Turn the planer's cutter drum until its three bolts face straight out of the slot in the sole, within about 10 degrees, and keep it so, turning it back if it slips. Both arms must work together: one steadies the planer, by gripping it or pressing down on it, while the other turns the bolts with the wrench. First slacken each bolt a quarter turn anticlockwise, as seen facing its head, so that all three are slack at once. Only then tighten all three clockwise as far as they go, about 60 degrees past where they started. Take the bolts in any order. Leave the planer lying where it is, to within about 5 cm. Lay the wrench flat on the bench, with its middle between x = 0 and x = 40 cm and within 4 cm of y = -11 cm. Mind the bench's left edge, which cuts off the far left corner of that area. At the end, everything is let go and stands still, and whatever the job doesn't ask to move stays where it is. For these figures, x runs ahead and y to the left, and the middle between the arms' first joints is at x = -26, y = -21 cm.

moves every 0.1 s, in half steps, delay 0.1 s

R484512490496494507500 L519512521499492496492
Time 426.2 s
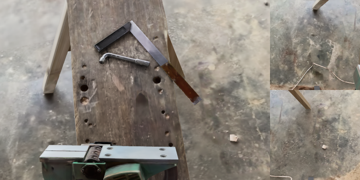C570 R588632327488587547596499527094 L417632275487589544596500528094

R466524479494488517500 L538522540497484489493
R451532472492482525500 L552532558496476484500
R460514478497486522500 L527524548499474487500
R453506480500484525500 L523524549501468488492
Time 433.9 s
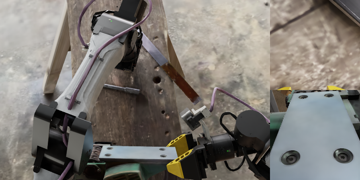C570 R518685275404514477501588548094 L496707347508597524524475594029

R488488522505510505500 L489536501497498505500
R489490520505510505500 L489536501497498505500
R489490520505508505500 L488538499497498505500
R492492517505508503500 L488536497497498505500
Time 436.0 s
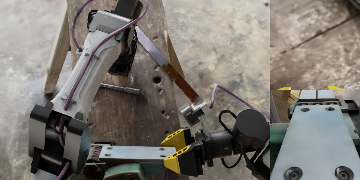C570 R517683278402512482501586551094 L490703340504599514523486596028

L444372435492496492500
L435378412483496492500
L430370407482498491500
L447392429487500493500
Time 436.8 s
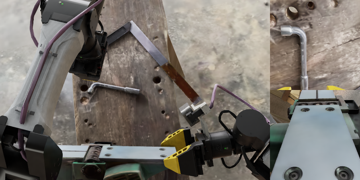C570 R517683278402512482501586551094 L477683328507600505516494598028

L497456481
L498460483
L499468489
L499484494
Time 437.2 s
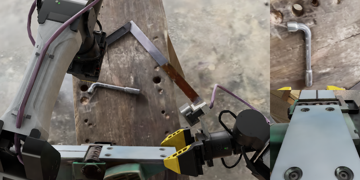C570 R517683278402512482501586551094 L477679326508600505518494598028

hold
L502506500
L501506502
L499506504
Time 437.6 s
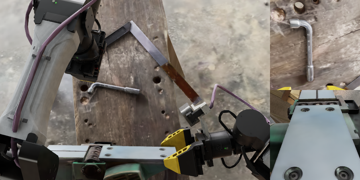C570 R517683278402512482501586551094 L477677325509599505518493598028

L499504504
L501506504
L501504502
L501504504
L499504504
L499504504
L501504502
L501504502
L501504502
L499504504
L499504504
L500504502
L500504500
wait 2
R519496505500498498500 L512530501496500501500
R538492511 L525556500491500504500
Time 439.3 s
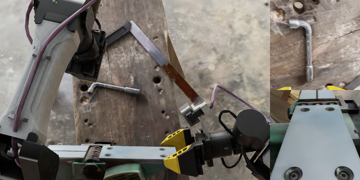C570 R517684278402512482501586551094 L477677325509599505518493598028

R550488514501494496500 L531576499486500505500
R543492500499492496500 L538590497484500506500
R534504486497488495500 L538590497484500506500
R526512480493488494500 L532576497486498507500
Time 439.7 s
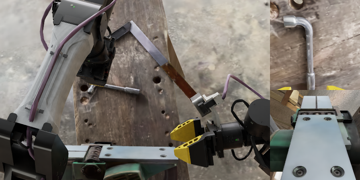C570 R522680283402512484501585553094 L482688326507600499520500598028

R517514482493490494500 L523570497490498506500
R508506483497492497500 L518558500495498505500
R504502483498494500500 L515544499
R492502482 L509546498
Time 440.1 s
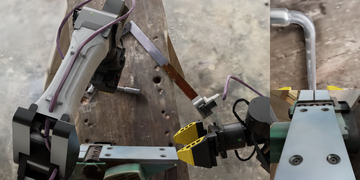C570 R524682282403514481503586551094 L486699326505600493521506598028

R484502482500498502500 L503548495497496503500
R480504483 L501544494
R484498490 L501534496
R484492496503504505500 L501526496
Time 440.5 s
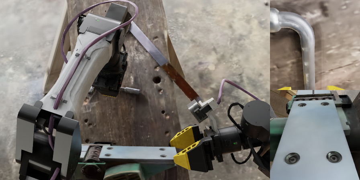C570 R522684280403515479503587550094 L486705325505600493521506598028

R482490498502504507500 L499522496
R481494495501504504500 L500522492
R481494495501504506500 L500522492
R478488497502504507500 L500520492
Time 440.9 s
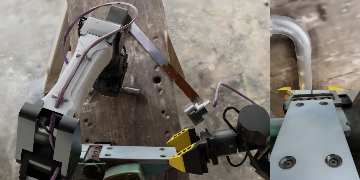C570 R519685278403515480503587550094 L487708326505600493520505598028

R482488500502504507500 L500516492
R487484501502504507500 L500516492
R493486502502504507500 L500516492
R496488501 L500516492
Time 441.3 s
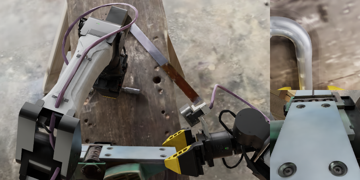C570 R517685278403514481503586550094 L487708326505600493520506598028

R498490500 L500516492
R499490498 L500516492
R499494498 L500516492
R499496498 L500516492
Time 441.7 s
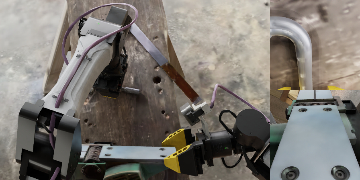C570 R517684278402512483502586551094 L487708326505600493520506598028

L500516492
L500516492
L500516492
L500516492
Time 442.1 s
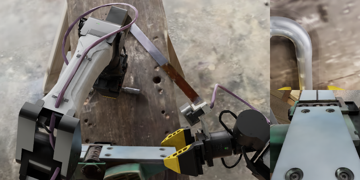C570 R517683278402511482501586551094 L487708326505600493520506598028

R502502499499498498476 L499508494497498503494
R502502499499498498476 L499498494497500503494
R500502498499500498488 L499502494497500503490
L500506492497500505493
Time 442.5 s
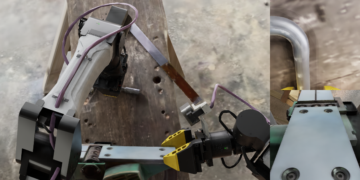C570 R517684278402512483502586551075 L487708326506600494520505598022

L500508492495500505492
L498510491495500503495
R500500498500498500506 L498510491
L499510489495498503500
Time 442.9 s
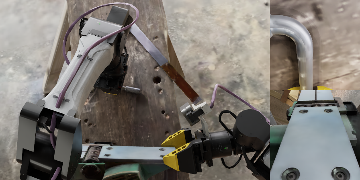C570 R517683278402512483502586551075 L487708326505600494520504598012

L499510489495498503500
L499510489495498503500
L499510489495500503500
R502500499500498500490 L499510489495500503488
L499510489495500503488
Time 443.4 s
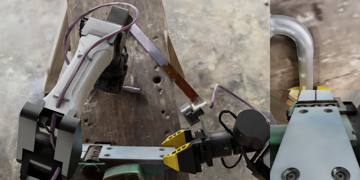C570 R517683278402512483502586551075 L487708327505600495520504598011

L497510489495500503492
L497508489495500503492
L497508489495500503492
L497478489495500503492
L497450489495500503492
L497448489495502503492
R501500496 L498428491499508504492
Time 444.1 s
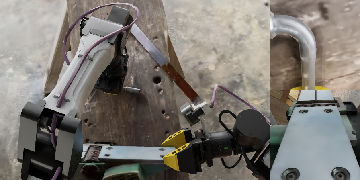C570 R517683278402512483502586551075 L487707326504600492520507598009

R501500496 L498416491503514505492
R501500496 L497412487504526507492
R501500496 L496416483504536509492
L494424476503544511492
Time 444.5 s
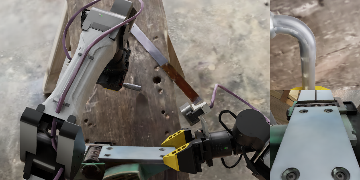C570 R517683278402512483502586551075 L488699325501600492525507597009

L494424476507552512492
L492424475509556513492
L491412477514558512492
L492398482518558511492
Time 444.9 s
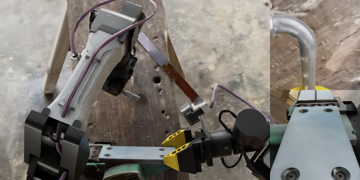C570 R517684278402512483502586551075 L488697320493599490546512588009

L491394485520560509492
L493400488520560509492
L492408490520560509492
L494418492520560509492
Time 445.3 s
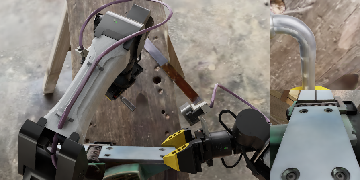C570 R517684278402512483502586551075 L488689315486599495567514573009

L495422495520560509492
L497424497522560510492
L498426500523560508492
L499430498523560508492
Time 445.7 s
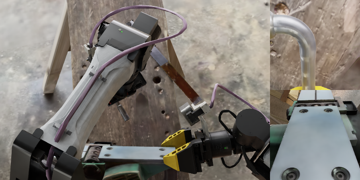C570 R517684278402512483502586551075 L487685311479598501584517552009

L498432500525560508492
L500432502525560508492
L501432504525560508492
L502432507525558506492
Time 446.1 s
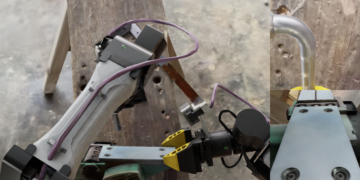C570 R517684278402512483502586551075 L487683307476597508594521527009

L499436504525556506492
L498440500524550504492
L497446497524544504492
L497452495523534499492
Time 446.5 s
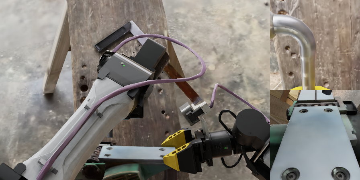C570 R517684278402512483502586551075 L486681303475595516597525503009

L497458497523524497492
L498458501522516495492
L498458508522510495492
L500458510520508495492
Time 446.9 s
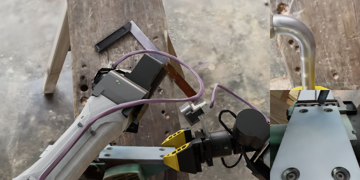C570 R517684278402512483502586551075 L485682298475595519596527493009

L500460508520506495492
L501460506520506493492
L499460504518504492492
L500462502516504494492
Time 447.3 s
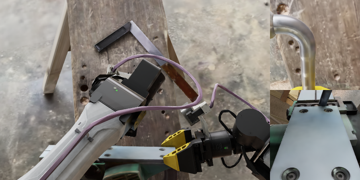C570 R517684278402512483502586551075 L484683297475594522596527493009

L500462502514504495492
L500464502512504495492
L500464502511504497492
L500464502509504496492
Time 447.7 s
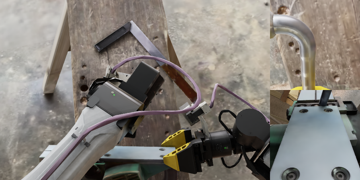C570 R517684278402512483502586551075 L484683297476594525596526493009

L500464502509504496492
L500464502509504496492
L501466502509504496492
L503474505507502496492
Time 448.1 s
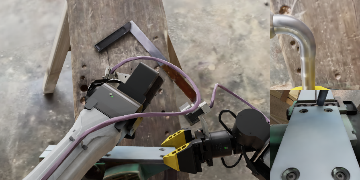C570 R517684278402512483502586551075 L484681296476594526596526493009

L502486507
L502496507
L502498507
L502498507
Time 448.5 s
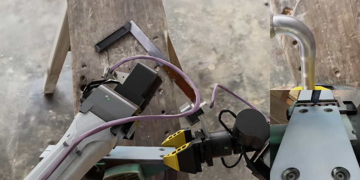C570 R517684278402512483502586551075 L484679296478593528596525492009

L502498507
L502498507
L502498507
L502498507
L502498507
L501500504
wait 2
